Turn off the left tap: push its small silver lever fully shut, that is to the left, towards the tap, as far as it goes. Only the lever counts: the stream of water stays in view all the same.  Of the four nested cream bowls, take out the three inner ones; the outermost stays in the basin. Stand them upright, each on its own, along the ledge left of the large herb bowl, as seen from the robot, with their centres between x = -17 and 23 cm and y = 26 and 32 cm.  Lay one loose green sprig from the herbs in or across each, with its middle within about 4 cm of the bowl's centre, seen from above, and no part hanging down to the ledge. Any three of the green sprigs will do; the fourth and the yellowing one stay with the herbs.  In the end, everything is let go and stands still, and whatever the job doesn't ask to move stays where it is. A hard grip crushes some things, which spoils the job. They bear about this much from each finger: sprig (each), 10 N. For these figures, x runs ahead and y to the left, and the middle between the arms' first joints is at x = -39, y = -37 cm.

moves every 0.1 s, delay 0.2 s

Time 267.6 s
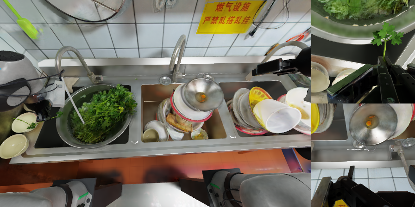C560 R597578325496586551400499494088e596540173 L372647308473595484536495407005e405512225

L489500500
L491500501
L494500501
L496500502
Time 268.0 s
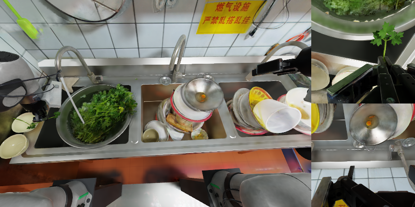C560 R597578325496586551400499494088e596540173 L369647307474595485537495407005e404512225

L498500502
L498500503
L498500503
L498500502
L498500502
L498500502
L498500502
L499500502
hold
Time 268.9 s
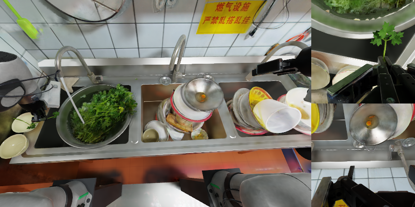C560 R597578325496586551400499494088e596540173 L368646308474595485536496407005e404512225

hold
hold
hold
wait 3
L496501502
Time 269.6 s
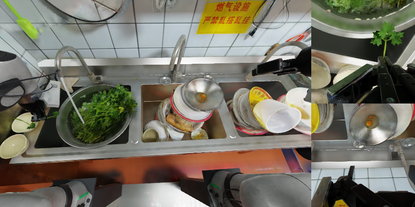C560 R597578325496586551400499494088e596540173 L368646308474595485536496407005e404512225

L493501504
L491501505
L490501505
L490502505
